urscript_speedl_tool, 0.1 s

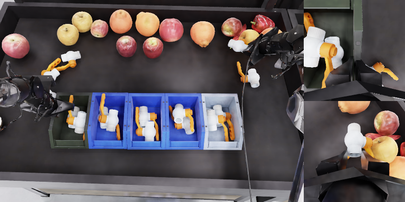R 353 735 614, -32 81 49, 61 -22 76, 28. L -308 775 373, 1 99 15, -100 1 0, 2. Camera 845, 1 88 48, 100 -1 0

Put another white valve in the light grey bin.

speedl(in_tool([-0.008, -0.108, -0.055, 0.15, -0.10, -0.53]), a=5) # right
rq_move(216) # right
speedl(in_tool([0.000, 0.000, 0.000, 0.00, 0.00, 0.00]), a=5) # left
rq_move(255) # left
